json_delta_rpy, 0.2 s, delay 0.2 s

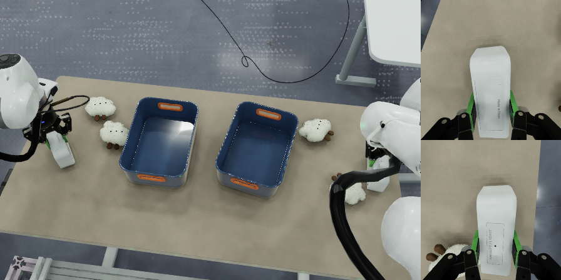R 561 -515 64, 0 0 -100, -11 -99 0, 47. L 512 473 65, 0 0 -100, 57 -82 0, 47. Camera -84 -86 1064, 55 7 -83, 13 -99 0

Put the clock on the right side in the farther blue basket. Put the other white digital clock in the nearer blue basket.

{"right": {"position": {"x": 0.9, "y": -0.1, "z": 7.4}, "grip": 0.07}, "left": {"position": {"x": 1.6, "y": -4.6, "z": 6.0}, "rotation": {"roll": 0.0, "pitch": 0.0, "yaw": -0.4}, "grip": 0.07}}
